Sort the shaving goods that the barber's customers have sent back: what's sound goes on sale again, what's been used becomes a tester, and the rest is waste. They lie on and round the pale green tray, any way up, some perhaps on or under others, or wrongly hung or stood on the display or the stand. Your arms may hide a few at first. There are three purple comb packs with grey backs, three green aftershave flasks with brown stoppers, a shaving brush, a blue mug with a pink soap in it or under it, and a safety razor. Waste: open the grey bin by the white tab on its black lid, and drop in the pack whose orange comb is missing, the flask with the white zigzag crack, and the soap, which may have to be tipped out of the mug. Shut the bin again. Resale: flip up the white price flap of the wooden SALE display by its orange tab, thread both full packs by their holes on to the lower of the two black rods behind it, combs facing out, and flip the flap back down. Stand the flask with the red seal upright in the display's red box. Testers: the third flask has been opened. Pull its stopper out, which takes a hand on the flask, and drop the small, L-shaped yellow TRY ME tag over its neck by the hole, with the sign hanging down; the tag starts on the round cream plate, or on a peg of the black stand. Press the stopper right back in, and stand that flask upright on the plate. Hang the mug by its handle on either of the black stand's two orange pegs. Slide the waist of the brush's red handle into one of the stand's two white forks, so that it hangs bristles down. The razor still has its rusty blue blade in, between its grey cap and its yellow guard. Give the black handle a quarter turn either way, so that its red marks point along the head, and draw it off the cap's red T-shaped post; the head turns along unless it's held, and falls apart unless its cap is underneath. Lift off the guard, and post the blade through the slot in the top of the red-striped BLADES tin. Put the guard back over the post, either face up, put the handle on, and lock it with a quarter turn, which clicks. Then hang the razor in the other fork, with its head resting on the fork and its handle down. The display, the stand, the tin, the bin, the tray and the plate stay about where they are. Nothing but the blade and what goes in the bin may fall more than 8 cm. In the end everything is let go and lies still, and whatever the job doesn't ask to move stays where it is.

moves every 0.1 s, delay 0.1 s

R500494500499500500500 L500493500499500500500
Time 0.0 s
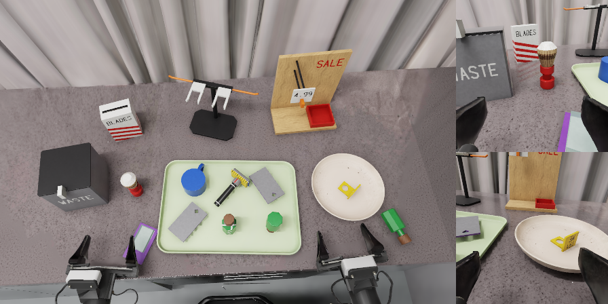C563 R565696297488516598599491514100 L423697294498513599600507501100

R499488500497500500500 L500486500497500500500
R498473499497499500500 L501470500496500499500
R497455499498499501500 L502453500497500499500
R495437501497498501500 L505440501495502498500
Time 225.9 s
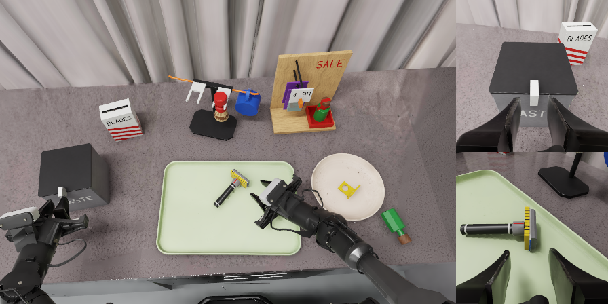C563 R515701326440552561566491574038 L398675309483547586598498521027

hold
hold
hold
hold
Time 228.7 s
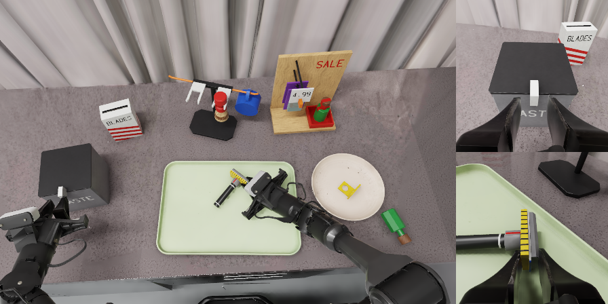C563 R507708334440553560566490574017 L398675309483547586598498521027

R500497500
R500498500
hold
hold
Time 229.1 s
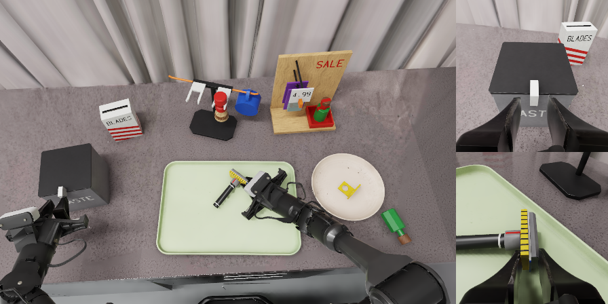C563 R507707334440553560566490575017 L398675309483547586598498521027

hold
hold
hold
R500490498498501502490 L512501498500503500500
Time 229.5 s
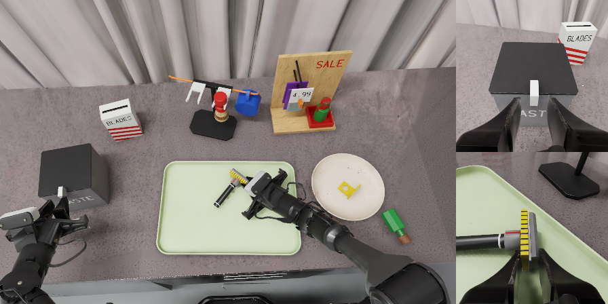C563 R507707334440553560566490574017 L398675309483547586598498521027

R500480495496503504490 L523502495499505500500
R498477492494503508490 L536502492500509501500
R495478491493502509490 L543502490500511501500
R495484493493502509490 L538503491500510501500
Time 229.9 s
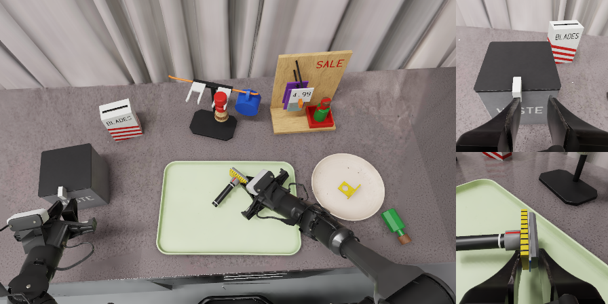C563 R507701331438551560568497573017 L405675308488546588599499514027

R493491492492501509490 L538502490500511501511
R492496491491500510490 L538502489501512502511
R490499488490500511490 L540501489502514502506
R493501491492500507490 L526502493501509502500
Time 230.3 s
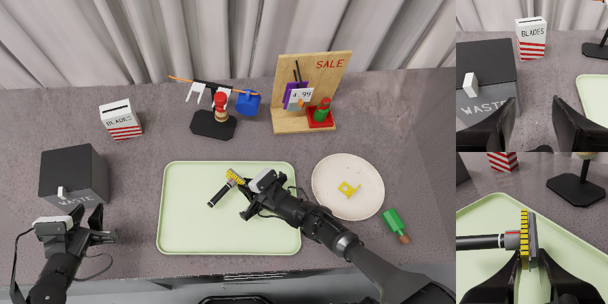C563 R504698328432548556568512573017 L420675305501546589600500498037

R494504490491500507490 L524500492503509502500
R493504488489499508490 L526499492504510502500
R492505487488499509490 L527498492504511502500
R490503485487499510490 L529498491504513502500
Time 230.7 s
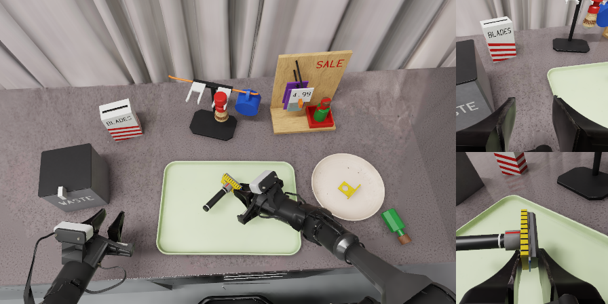C563 R501697323426546549565528571017 L434676301518544588598501479037

R489503484485499511490 L530497490505514502500
R491503487487499509490 L523496493506511502500
R490501485486499510490 L524495493507512501500
R489500483485499511490 L527494492508514501500
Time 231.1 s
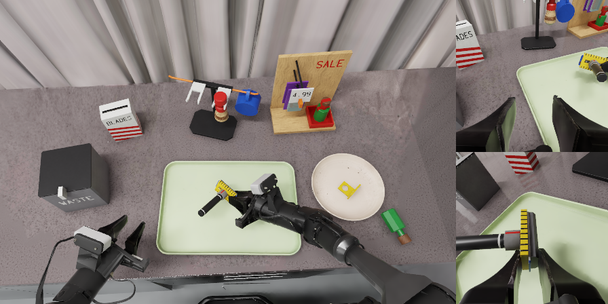C563 R498697319420543542560544567017 L444677297534543584593501462037

R491501487488499508490 L520493495507511501500
R491500486487499509490 L523491496508512501500
R489499485486499510490 L528490496509514500500
R491500487487499508490 L523490498508511500500
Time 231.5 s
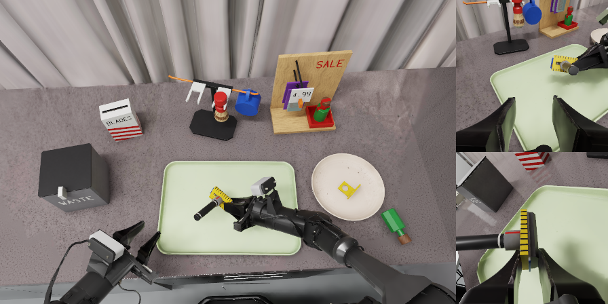C563 R494695312414539534552561560017 L456676292552539576582502443037

R492500490489499507490 L521493500506509501500
R494499492489500506490 L521495502505508501500
R493500491489499506490 L525494501506509501500
R493500491489499506490 L527492501507510500500
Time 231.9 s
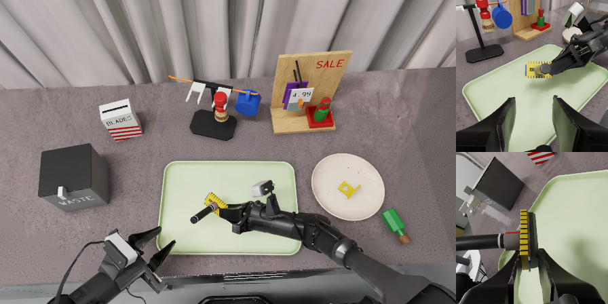C563 R491694309411536529546570554017 L464677289562540568574502432037

R490498487486498509490 L518491504507506500500
R487497483483497511490 L509489508507502500500
R486496482481496512490 L502488510507499499500
R486497485482497511490 L501487510508498499500
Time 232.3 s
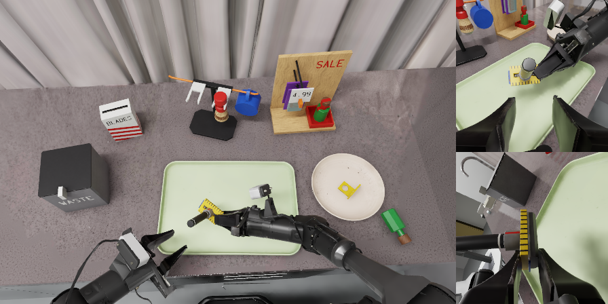C563 R487691302406529519534583544017 L469678287567541562568501426037

R488499490484498509490 L501487510508498499500
R490504493487498506490 L500487510508498499500
R492507496489499504490 L500488509507498499500
R493508497490499503490 L500491506505499499500
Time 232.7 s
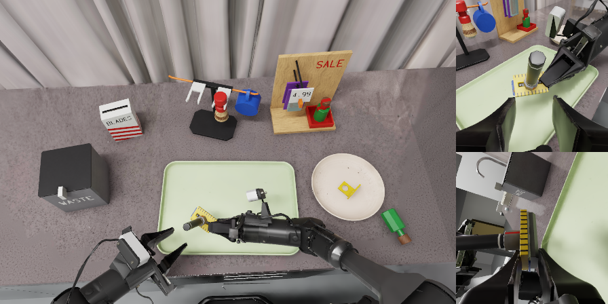C563 R484689298404523512526590535017 L469677289566539564568505427037

R493508497491499502490 L501494503503499499500
R493507497492499502490 L501497501
R493507497492499502490
R494507500493500502490
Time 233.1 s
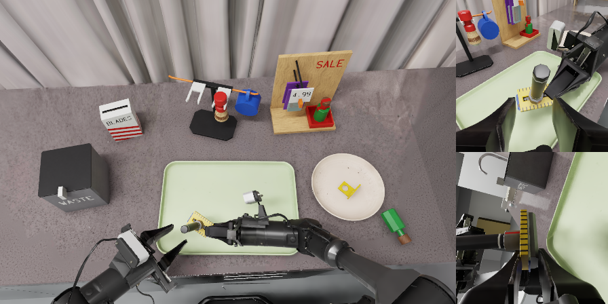C563 R482689295403522508523593530017 L469675290566536566569506428037

R496506502495501501490
R498506504496502500490
R499506504497502500490
R499506505497502500490
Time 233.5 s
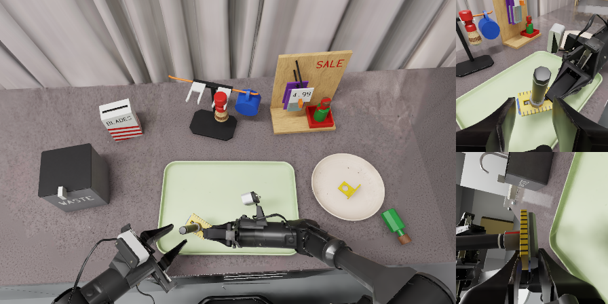C563 R481690294402521506522594527017 L469675290566536566569506428037

R499506505497502500490
R499505503
R499503502
hold
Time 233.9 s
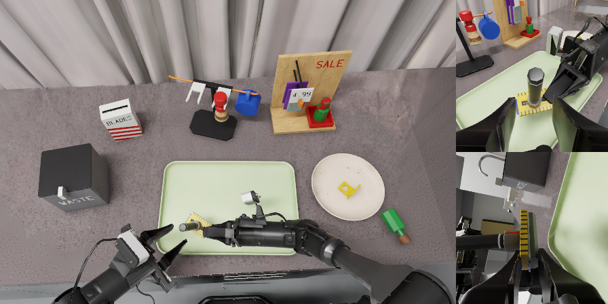C563 R481691295402521508522594524017 L469675290566536566569506428037

hold
hold
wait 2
L508502507501501499500
L514503512501501498500
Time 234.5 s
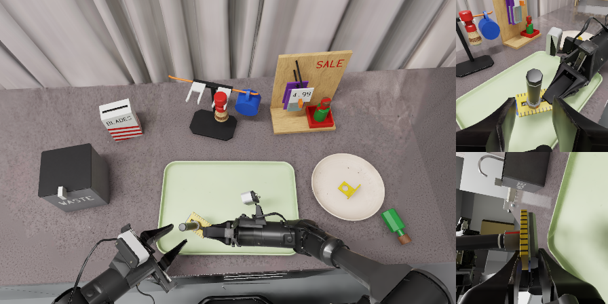C563 R481691295403521508522595524017 L470675290566536566569506428037

L513503512
L510507511
L508510510
L506512510
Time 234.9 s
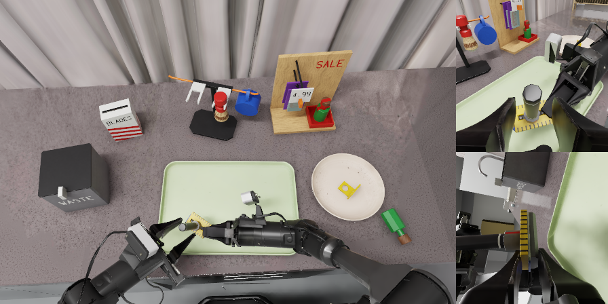C563 R481691295403521508522595524017 L474675294567534566568506427037

L505511508
L502508505
L501507504498500500500
L502508503
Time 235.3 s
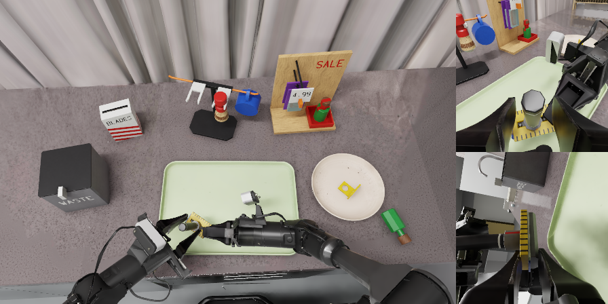C563 R481691295403521508522595524017 L477677296568534565568506427037

L503509503
L503509503498501501500
L502508502
L500507499
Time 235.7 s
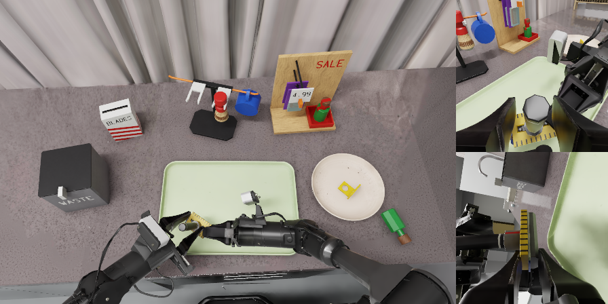C563 R481691295403521508522595524017 L478679298567535565568505427037

L499505498
L499503497
L499504497
L499505496
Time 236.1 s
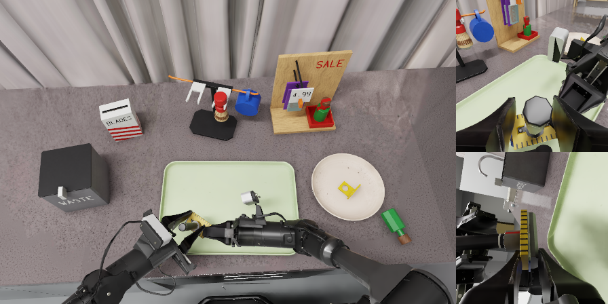C563 R481691295403521508522595524017 L478679299567535565568505427037

L499505496
L500504495499501501469
L501503495499501501469
L501501496499501500483
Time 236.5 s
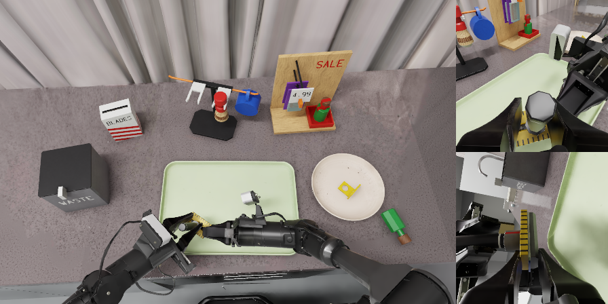C563 R481691295403521508522594524017 L478680299567536565568505427021

L500499498500500500491
L500499499500500500491
L500499499500500500492
hold
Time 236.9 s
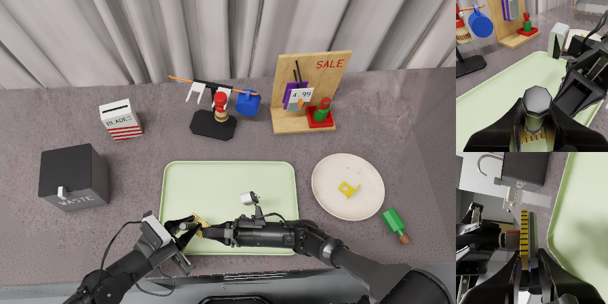C563 R481691295403521507522594524017 L478681298567537564568504427016

hold
hold
hold
hold
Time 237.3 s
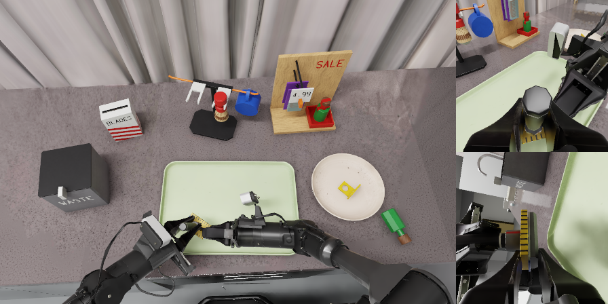C563 R481691295403521507522594524017 L478681298567537564568505427016

R500500497500499500515
R500500495500497500515
R512498494500498500511
R524497493 L500498501
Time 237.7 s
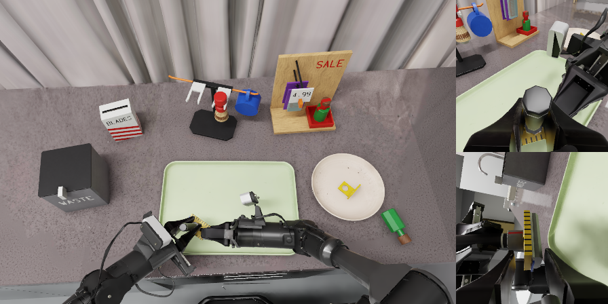C563 R481691294402521506522595524030 L478681298567538564568505426016

R533498496500500498500 L500498501
R536500498501502497500 L500498501
R533505499506504493500 L505508506498502506490
R530509500510506491500 L509518512494504512490
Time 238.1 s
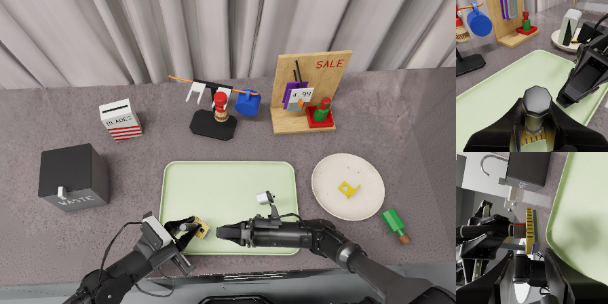C563 R491689294403521508522594527030 L478681298567538564568504426016

R523514500514506489500 L518523519491506515490
R518518502516507486500 L525523524490508516490
R512518504513507488500 L521516519492507512490
R511519505513507487529 L523511517493507509490
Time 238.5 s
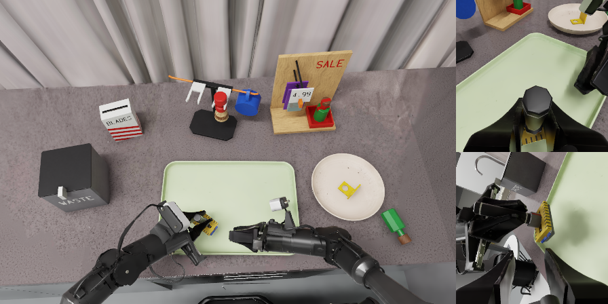C563 R498689293405527516531586541030 L484688303564554555562506422016

R511520505515507486529 L527510515493508507490
R512521507518507485516 L528509512493509506490
R512521508519507484500 L525508509494508504490
R511521509519506483500 L521505505495507502490
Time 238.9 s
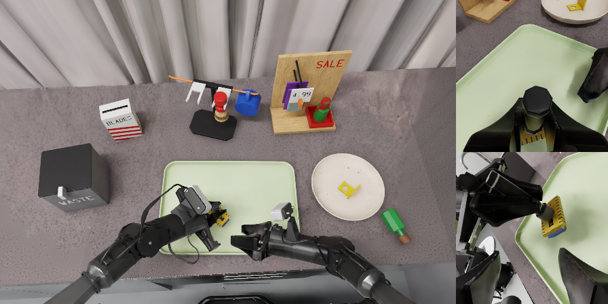C563 R501693294409533526542571556059 L492692309563563545555505417016

R510521509518506483500 L520503504496506501490
R510520509518505482500 L515504501497505500490
R510520509518504481500 L510506498497503499490
R510519509518503481500 L506508495498502498490
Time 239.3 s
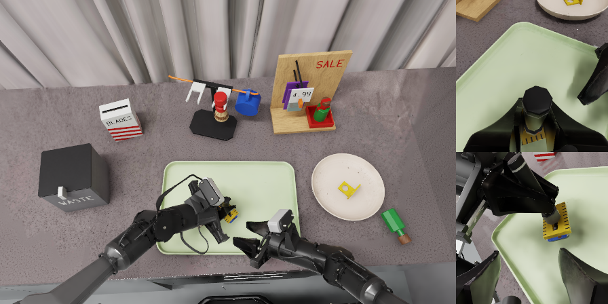C563 R503696296416538538554549569059 L498695313563566540551504414016

R509518509518502481500 L504508495499502498490
R508516508516501482500 L501508495
R507515507514500484500 L500508495498500499490
R505514505511499486500 L500506495
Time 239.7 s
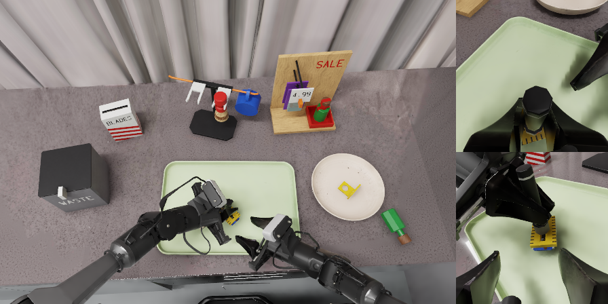C563 R506699300424542550561521576059 L499700312564567539549504413016

R503513503507499489500 L500504495
R502514502506498489500 L500501494
R501517502506498488500 L500499494
R500519502507497487500 L500498494
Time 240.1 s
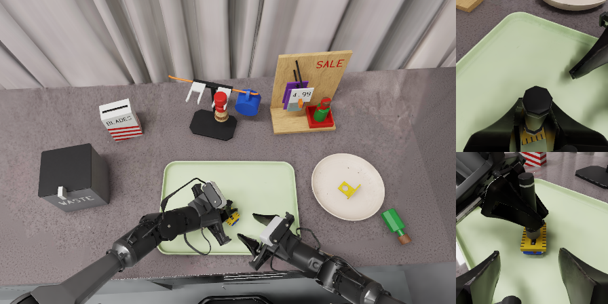C563 R507700301427543554562507578059 L498701312563567539550503414016

R500517500504497490500 L500498494
R500514499501498493500 L500498494
R498512497499498496500 L500498494
R498511497498498496500 L500498494
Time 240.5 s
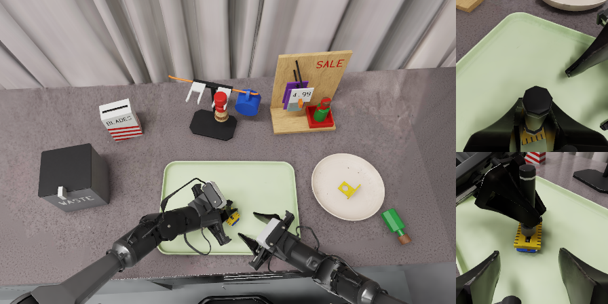C563 R507701302430544556562500579059 L499701312564567539550502414016

R498511497498498496500 L500498495
R498510497498498497500 L500498496
R498508497499498497500 L500498496
R498505498 L500499497
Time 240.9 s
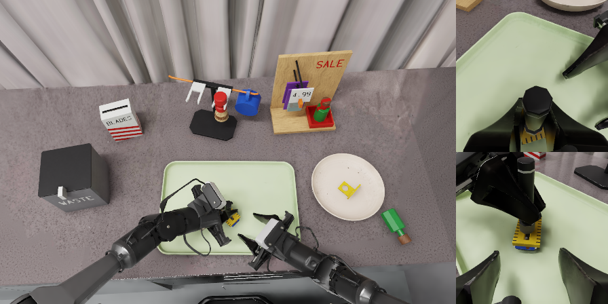C563 R507703302430546555562499579059 L498701312564567538550501414016

R499503498 L500499498
L501499500
hold
hold
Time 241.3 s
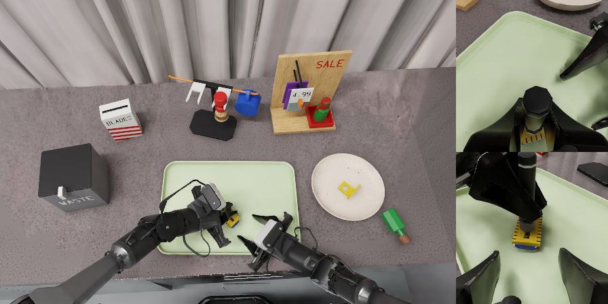C563 R507704302430547554561499579059 L498701311564567538550501413016

R502500502500504501500 L501502498500502500490
R503499504500509501500 L501506495500504500490
R503500503500512501500 L501506495500508500490
R503501503499512501500 L500505497500510500490
R502502500499509500500 L499505498499510501490
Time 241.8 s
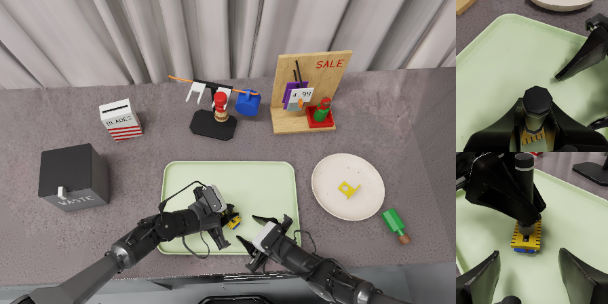C563 R507704301434547558566499575059 L499701309567566535545502411016

R499500499500506500500 L499505500498508501490
R497499497501503500500 L500504501498506500490
R495498497 L501505500497505500490
R496497498 L502505500497504500490
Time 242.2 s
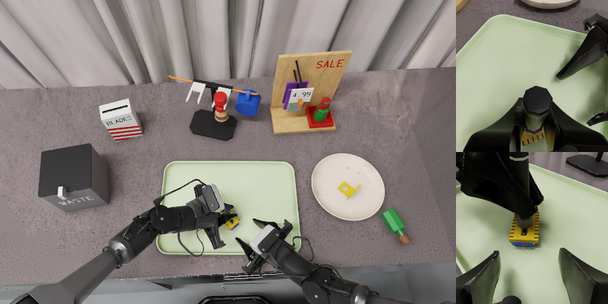C563 R506706299438548561570500571059 L499701309570566529536503407016

R497496500 L501504501497504500490
R498496502 L501503502497504500490
R498496502 L501503502497503500490
R498496502 L501503500497502500490
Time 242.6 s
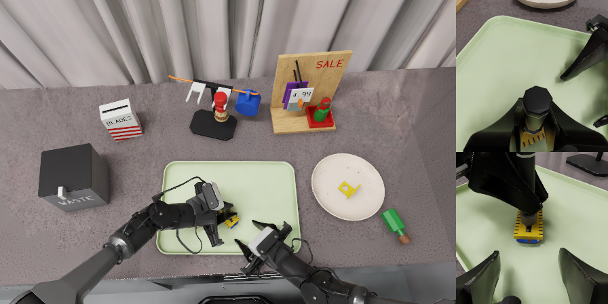C563 R506706299438548562571500571059 L498701310570566528534503406016

R498496502 L502503499497501499490
R498496501 L502503499497501499490
R499497501 L501503499
R499498500 L501504499497501500490
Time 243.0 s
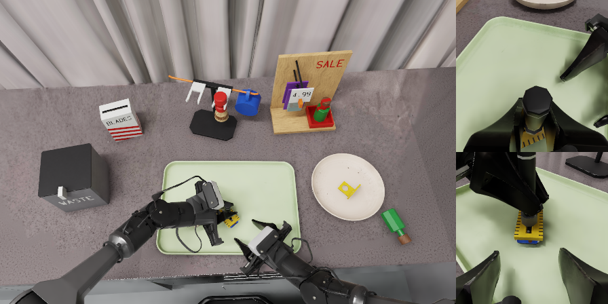C563 R506705299438548562571500570059 L499701311570566527533504406016

L501503498
L501503498
L501503498
L500502499
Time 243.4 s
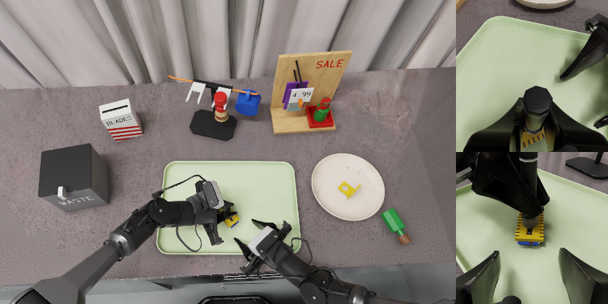C563 R506705299438547562571500571059 L499701311571566526532502405016

L500502499
L500502499
L500502499
L499502500
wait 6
R492501506501504501500
R485502510501507502500 L500502500500500499490
